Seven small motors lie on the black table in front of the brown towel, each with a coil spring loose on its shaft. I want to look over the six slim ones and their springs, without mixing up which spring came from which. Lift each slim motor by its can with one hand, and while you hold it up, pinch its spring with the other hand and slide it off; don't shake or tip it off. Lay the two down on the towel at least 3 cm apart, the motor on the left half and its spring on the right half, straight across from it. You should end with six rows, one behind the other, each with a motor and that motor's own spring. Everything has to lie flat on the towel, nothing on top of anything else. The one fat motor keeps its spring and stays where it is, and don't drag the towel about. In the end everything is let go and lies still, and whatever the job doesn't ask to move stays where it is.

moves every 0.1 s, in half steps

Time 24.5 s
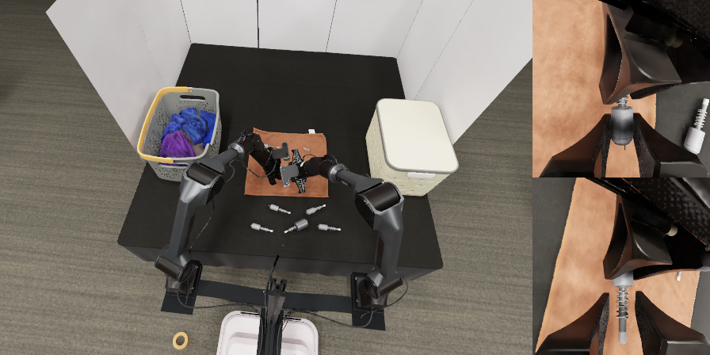C558 R524740404464583541485451586025 L515743405552585503507499400021

R503500501500502500492
R503498501500502500487
R503498501500500500490
R509498501
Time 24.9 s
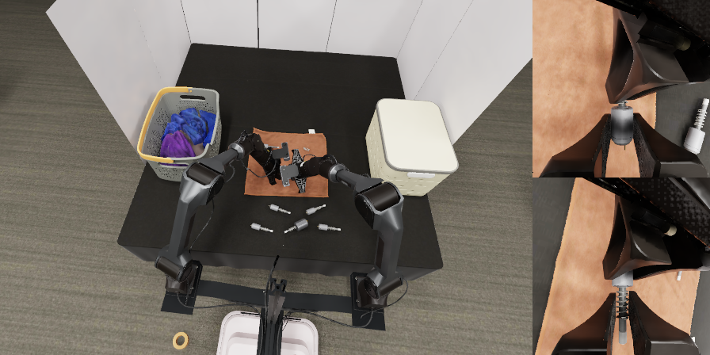C558 R524740404464583541485451586011 L515743405552585503507499400021

R513496502
R523494500
R539492501500502500505
R554490502
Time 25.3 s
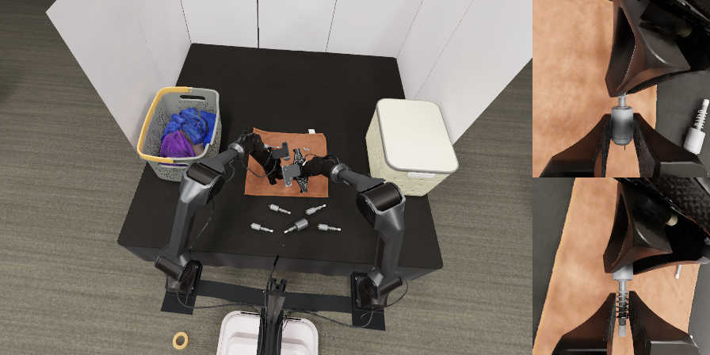C558 R525739405463583542484450585011 L515743405552585503508498400021

R565488503
R568486502
R570486501
R562496521489508506500 L489504506503502501490
